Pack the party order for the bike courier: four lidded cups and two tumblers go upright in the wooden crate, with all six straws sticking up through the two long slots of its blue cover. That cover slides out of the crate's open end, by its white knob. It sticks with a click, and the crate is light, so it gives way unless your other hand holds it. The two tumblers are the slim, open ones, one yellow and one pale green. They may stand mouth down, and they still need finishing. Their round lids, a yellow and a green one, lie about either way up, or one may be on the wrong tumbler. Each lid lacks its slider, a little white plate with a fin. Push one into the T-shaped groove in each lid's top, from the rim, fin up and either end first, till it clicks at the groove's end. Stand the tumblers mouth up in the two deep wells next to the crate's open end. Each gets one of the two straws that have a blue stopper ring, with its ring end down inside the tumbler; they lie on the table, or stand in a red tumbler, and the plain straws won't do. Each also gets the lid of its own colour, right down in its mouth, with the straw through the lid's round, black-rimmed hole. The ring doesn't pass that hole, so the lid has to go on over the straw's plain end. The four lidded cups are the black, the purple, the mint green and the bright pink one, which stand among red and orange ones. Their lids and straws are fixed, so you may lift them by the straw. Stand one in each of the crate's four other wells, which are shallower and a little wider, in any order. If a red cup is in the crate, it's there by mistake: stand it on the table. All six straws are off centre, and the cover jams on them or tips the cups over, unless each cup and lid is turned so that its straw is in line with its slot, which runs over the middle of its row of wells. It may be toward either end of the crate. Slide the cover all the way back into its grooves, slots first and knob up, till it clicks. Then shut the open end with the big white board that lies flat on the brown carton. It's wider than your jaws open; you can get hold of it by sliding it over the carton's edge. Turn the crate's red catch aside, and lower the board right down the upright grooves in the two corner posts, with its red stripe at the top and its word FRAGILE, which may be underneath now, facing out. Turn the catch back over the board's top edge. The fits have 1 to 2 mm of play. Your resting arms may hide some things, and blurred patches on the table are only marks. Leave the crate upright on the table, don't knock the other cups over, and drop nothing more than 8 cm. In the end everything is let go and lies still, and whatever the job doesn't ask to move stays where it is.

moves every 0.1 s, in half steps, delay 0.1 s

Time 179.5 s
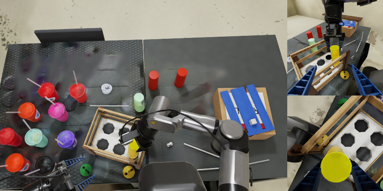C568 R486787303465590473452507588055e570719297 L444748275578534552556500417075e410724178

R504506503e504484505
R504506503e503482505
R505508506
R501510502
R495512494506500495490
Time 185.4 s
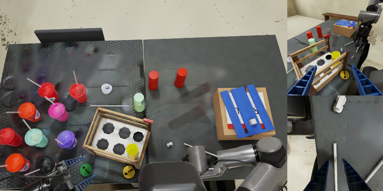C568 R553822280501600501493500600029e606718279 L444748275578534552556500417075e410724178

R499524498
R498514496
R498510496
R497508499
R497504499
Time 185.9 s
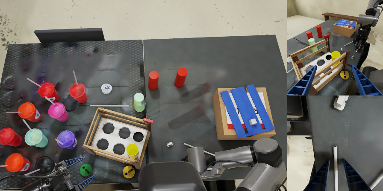C568 R553826280501600500493500600029e605720279 L444748275578534552556500417075e410724178

hold
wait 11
R497502499498500501471
R497500499498500501471
R499500494498500501485
R500500496500500500494
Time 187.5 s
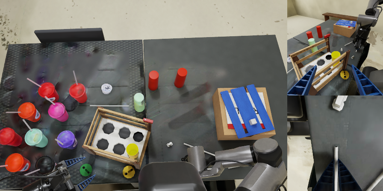C568 R553826280501600500493500600006e605720279 L444748275578534552556500417075e410724178

R500500496500500500494
R498500496500500500494
R498488496
R498476496
R497448504499500503494
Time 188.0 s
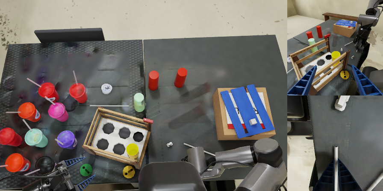C568 R553825279501600500494500600006e606719279 L444748275578534552556500417075e410724178

R493426508498500505494
R468414522499500521494
R445412528499502536494e544444468
R428408539500504542494e539452466
R415406536497504546494
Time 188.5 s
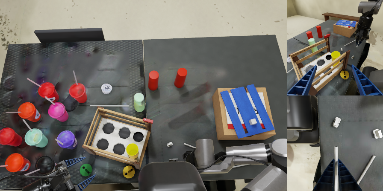C568 R544806282483598496494503600006e613708276 L444748275578534552556500417075e410724178

R410404539499504545494
R410404539501506544494
R408404535502504546494
R412402533504504545494
R413402531503506543494e505508491
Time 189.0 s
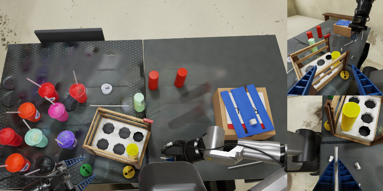C568 R520782289444583496496503600006e617700271 L444748275578534552556500417075e410724178

R412402529501504544494e503522496
R410402525500504547494
R410400525501504548494
R411400522499504549494
R414400523499504549494
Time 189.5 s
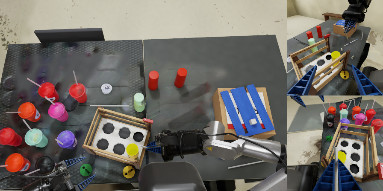C568 R497756296415552499500501600006e616706271 L444748275578534552556500417075e410724178

R422414522499504549494
R430428520498504547494e469602499
R449462513497504539494
R462488509497504535494
R482512504496504520494
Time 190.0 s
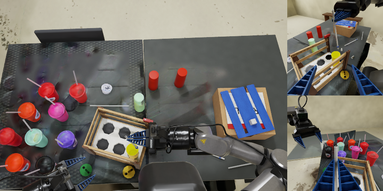C568 R481739300402518501501501600006e610724272 L444748275578534552556500417075e410724178

R495522503497502508494
R498512501
hold
hold
hold
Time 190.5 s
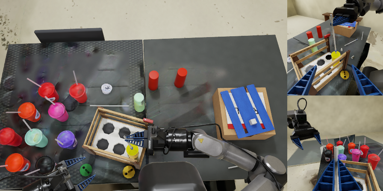C568 R478742301400509502503502600006e606736267 L444748275578534552556500417075e410724178

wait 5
R500512500
R497526499
R498560501
R496586500
R494608501
R494616501
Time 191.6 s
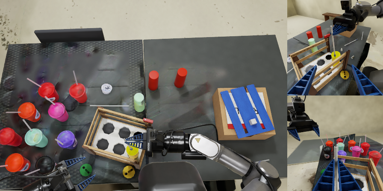C568 R477755301400509502502500600006e602743262 L444748275578534552556500417075e410724178

R495604503
R495586504e456546463
R497556504e467532473
R501538502
R500526500
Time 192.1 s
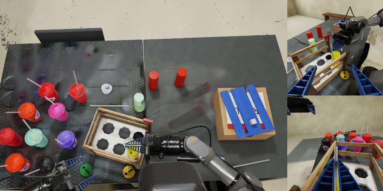C568 R476776301400509502502502600006e592755254 L444748275578534552556500417075e410724178

R500524500
R502512499
R502506499
hold
hold
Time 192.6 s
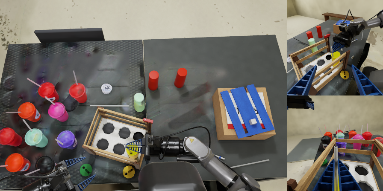C568 R476779301400509503503502600006e590756253 L444748275578534552556500417075e410724178

R500502500500500500518 L504510500499500503496
R500502500500500500518 L508520498
R502500499500500500513 L519544498495500504500
L525566497493500508500e502494495
R514500498 L537588494490500511500e505500496
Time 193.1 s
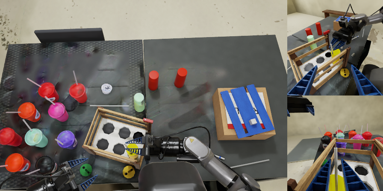C568 R476779301400509503503502600022e590756253 L446753276577537552556500417072e411724178

R528498498 L543604493489500514500
R555496498 L550608494489500514500
R574492498499504498500 L550610494487500515500
R600482492498510492500 L552610493487500515500
R615468481499514489500 L554610492489502514500
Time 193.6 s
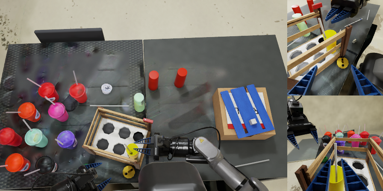C568 R488777301401509505505503600022e599752247 L456784274569555548557500418072e413728179

R623456475501518488500e589432413 L555606494489502514500
R625452469498518487500e581420404 L553606495487500515500
R624448467498518486500 L547588496491500513500e540554514
R622446468497518484500 L540570496494500510500e543548511
R621446467496518482500 L528546498494498505500
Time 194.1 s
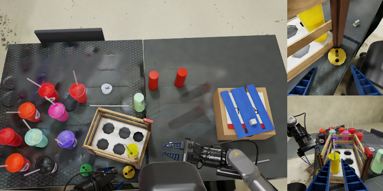C568 R519763295404519520521502598022e619733226 L468810273560569542557500418072e418739183

R621446467496518482500 L520530499
R604454468496514482500e497414402 L509514500
R591460472497514484500e481440414 L503504501
R561472484499512489500
R540484490499508494500
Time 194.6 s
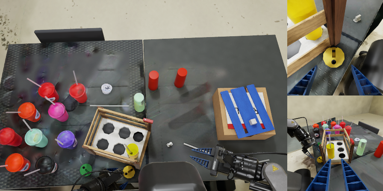C568 R545750288411532532534501594022e622710204 L471816272559570540557499418072e422743184

R517492494
R505498497
hold
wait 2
L507508506501502502500
L513518509
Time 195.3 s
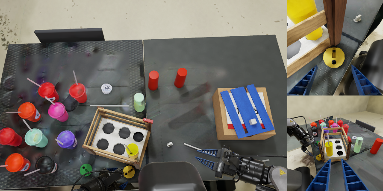C568 R549749287412534534536500593022e621708200 L471816273558570540557500418072e422744184

L520526515
L524530517
L523524516
L519520513
L510510506
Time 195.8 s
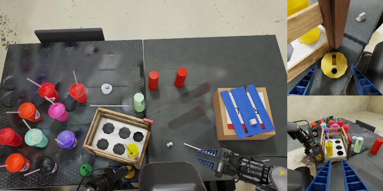C568 R548749287412534534536500593022e621708200 L476822276558571540556500417072e425749188

L504502503
hold
hold
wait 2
L500500500498502501460
L500500500498502501460
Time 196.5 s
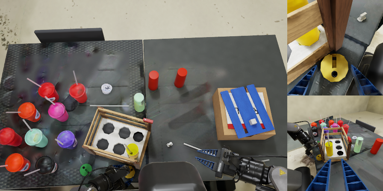C568 R548749287412534534536500593022e621708200 L477823277558571540556500417066e426750189

L500500500500500500460
L499500498500500500460
L499500498500500500460
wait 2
L501486497
L501474497
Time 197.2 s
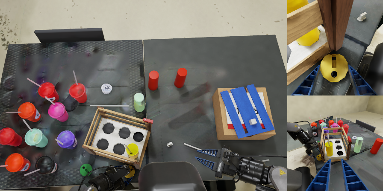C568 R548749287412534534536500593022e621708200 L477823277558571539556500417060e425750190

L489460496500506500490
L479454492500514500490
L443462496501526502490
L411472500503538501490
L380492513502542504490
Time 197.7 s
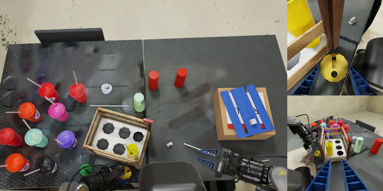C568 R548749287412534534536500593022e621708200 L473814275564570532547499412060e417746191

L371506522499544503490
L392520525501540502490
L420530523501534502490
L461538512500520500490
L486540509500508500490
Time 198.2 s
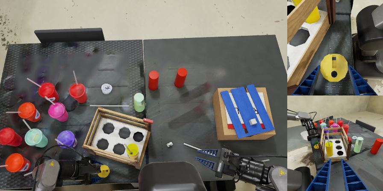C568 R548749287412534534536500593022e621708200 L446817278570571507510500400060e399742213

L502530499e492496521
L500518500e487488515
L497510499
L500502500
hold
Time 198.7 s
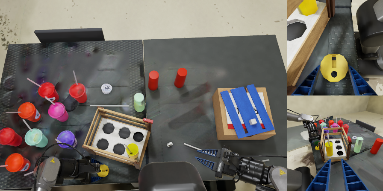C568 R548749287412534534536500593022e621708200 L444823279571571504506500400060e398743218

hold
L499502498500500500514
L499502498500500500512
L499502498500500500510
hold
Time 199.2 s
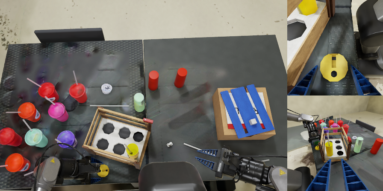C568 R548749287412534534536500593022e621708200 L444823279571571504506500400070e398742218

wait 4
L494490501
L488478499
L478460500
L470448497501502502500
L474458497508520507500e467454509
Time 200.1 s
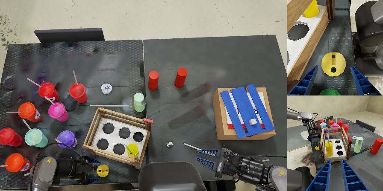C568 R548749287412534534536500593022e621708200 L441818278571570504506500400070e396739218

L484474494517536512500e469456524
L492484493520546515500
L495488489520552515500
L498490490522554514500
L498492490522552514500e482466526
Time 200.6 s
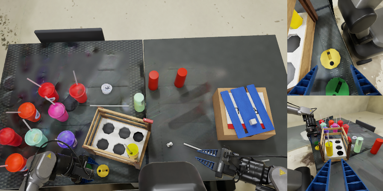C568 R548749287412534534536500593022e621708200 L437812276562578492469515406070e390731222

L501494488520552515500e482464526
L499496489521552517500
L506498495522552514500
L507498497520554515500
L509498500520554515500e492480535
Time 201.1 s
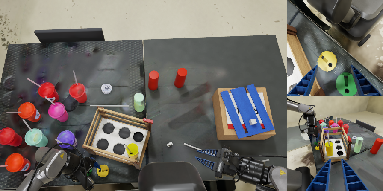C568 R548749287412534534536500593022e621708200 L438812274544588483427523436070e387726228

L511498504520554515500e493478537
L509500505520554515500
L512500507520554515500
L513500509520552515500
L517500512520554515500e504496536
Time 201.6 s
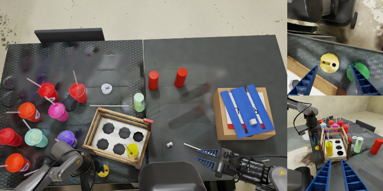C568 R548749287412534534536500593022e621708200 L439812274524596483405520478070e387724235

L517502512520554515500e504494540
L515500513520554515500
L514500511518550514500
L517500512517548512500
L512500507513534509500e505492529
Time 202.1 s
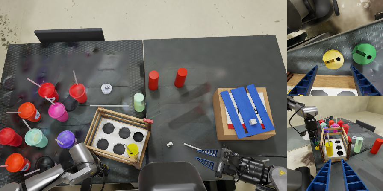C568 R548749287412534534536500593022e621708200 L443813278503600495405505532070e389725243

L509500505509520505500e499482527
L500498504504510503500
hold
hold
hold
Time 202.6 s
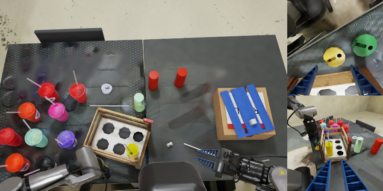C568 R548749287412534534536500593022e621708200 L445813279500600500410500544070e390724247

hold
L501512502500500500507
L501524502500500500508
L503536501500500500505
L502544499e508512507
L503540496e507506510
L500530500
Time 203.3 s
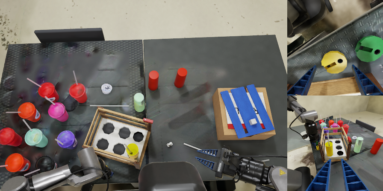C568 R548749287412534534536500593022e621708200 L445821279500600500410500544077e391727248

L501516502
L501504502
hold
hold
L502500499500500500460
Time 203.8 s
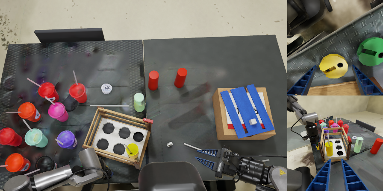C568 R548749287412534534536500593022e621708200 L445823279500600500410500544077e392728248

L502500499500500500460
L500500500500500500460
L500500500500500500460
L500500500502500499460
L500500500502500499460
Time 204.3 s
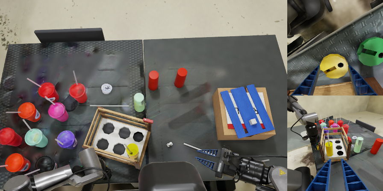C568 R548749287412534534536500593022e621708200 L445823279500600500410500544060e392728248

hold
hold
L500490500
L500478500
L503450501497502499490
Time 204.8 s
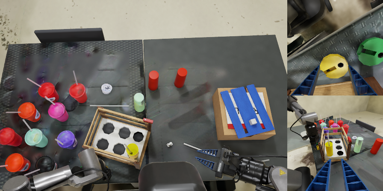C568 R548749287412534534536500593022e621708200 L445822279500600500410500545060e391726248

L504428503495504498490
L511404508491508495490
L520388508486510493490e494422543
L528378518487512491490e498420547
L531378523491514491490
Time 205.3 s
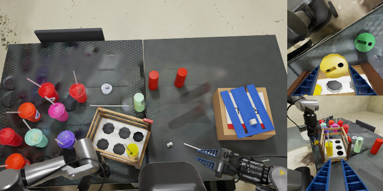C568 R548749287412534534536500593022e621708200 L448800277504599489413509549060e389714254

L541382529498512490490
L550386530502512490490
L563402543508514489490e527458552
L573416556513514490490e536464562
L581430568515512495490
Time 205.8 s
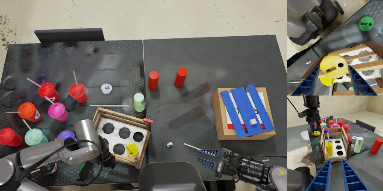C568 R548749287412534534536500593022e621708200 L461772284512598486421518558060e394702266

L588440573514514498490
L592456576512516501490
L588468578512514506490
L574490567511512508490
L559506554509512509490
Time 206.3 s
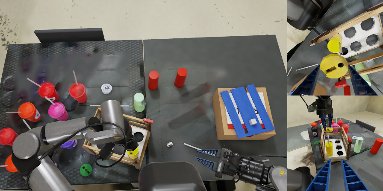C568 R548749287412534534536500593022e621708200 L483761303510599496428510568060e412696285

L534516530503510507490
L516518515502506504490e523478511
L504512505e507476501
L497502504
hold
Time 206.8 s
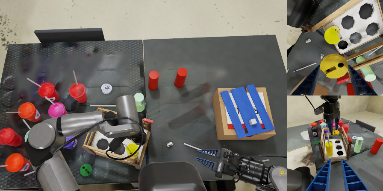C568 R548749287412534534536500593022e621708200 L489764309506600498432506573060e421693290

hold
hold
L493498494
L488498488
L473500475
L463500464498500501490e464464475
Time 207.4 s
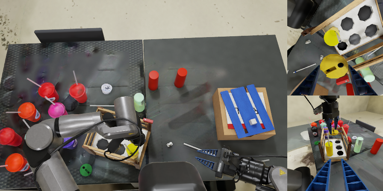C568 R548749287412534534536500593022e621708200 L488764308506600498432505573060e420692290

L461502465e467456473
L465500472
L481504483
L495510494
L499510498e505478497
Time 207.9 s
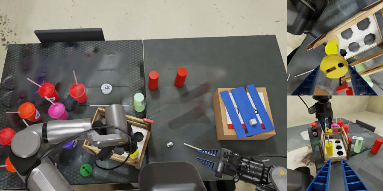C568 R548749287412534534536500593023e621708200 L480765301506600498432506573060e413686284

L499506498e508470498
L498502501
hold
L502506499
L502510499e507486501
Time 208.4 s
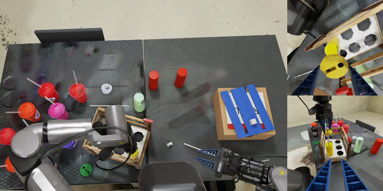C568 R548749287412534534536500593023e621708200 L480766301506600497432506573060e413683284

L501514497e509486500
L499512498
L505512496
L509512491
L513516490
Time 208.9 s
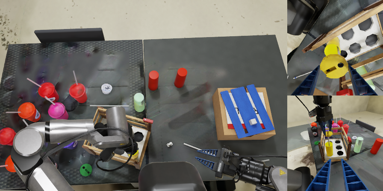C568 R548749287412534534536500593023e621708200 L480769300506600498431506573060e415681284

L513518490
L511520490
L507520492e512500507
L504514494e509496505
L499504498
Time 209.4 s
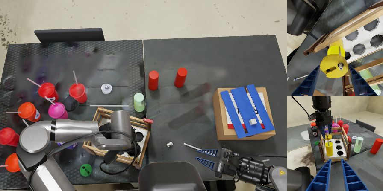C568 R548749287412534534536500593023e621708200 L483773298506600497431506573060e417683286

hold
hold
L501508502498502501490
L501516502496502500490
L502528504494500501490
L502538504494498501490
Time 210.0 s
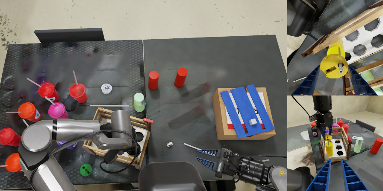C568 R548749287412534534536500593023e621708200 L483775299505600496432506573060e418683287

L502540504494500501490
L499538503494500501490
L501528502495500498490
L500520500
L500510500
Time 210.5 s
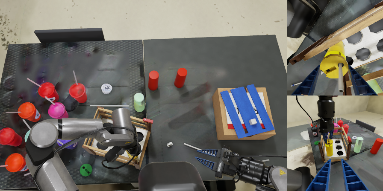C568 R548749287412534534536500593023e621708200 L483784300506599491432511573060e420689289

L501504497
hold
hold
L499508498498500501490
L499512498
L498510501
